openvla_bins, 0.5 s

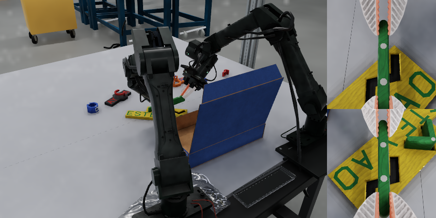R 80 -56 1169, -59 81 -3, -59 -41 69, 9. L 15 -29 1130, 60 35 72, 60 41 -69, 9. Camera 625, 0 -86 -51

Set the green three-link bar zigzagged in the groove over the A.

131 137 128 128 128 132 8 126 130 135 128 128 128 9
